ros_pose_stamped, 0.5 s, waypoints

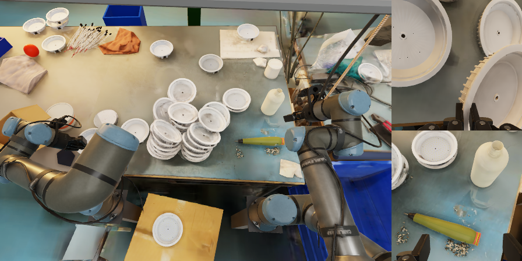R 379 -461 316, 42 12 -90, 34 -94 3, 83. L 249 489 149, 13 -50 -86, 23 -83 52, 10. Camera -107 -49 1074, 46 2 -89, 5 -100 1
right_pose: {position: {x: 0.3786, y: -0.4605, z: 0.3155}, orientation: {x: -0.959, y: -0.174, z: -0.222, w: 0.023}}
right_gripper: {position: 0.0826}
left_pose: {position: {x: 0.2486, y: 0.4894, z: 0.1491}, orientation: {x: 0.955, y: 0.128, z: 0.035, w: 0.267}}
left_gripper: {position: 0.0101}

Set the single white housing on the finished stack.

right_pose: {position: {x: 0.3817, y: -0.4716, z: 0.2242}, orientation: {x: -0.849, y: -0.494, z: -0.170, w: 0.084}}
right_gripper: {position: 0.0808}
left_pose: {position: {x: 0.3337, y: 0.4547, z: 0.2761}, orientation: {x: 0.959, y: 0.101, z: 0.029, w: 0.262}}
left_gripper: {position: 0.0005}
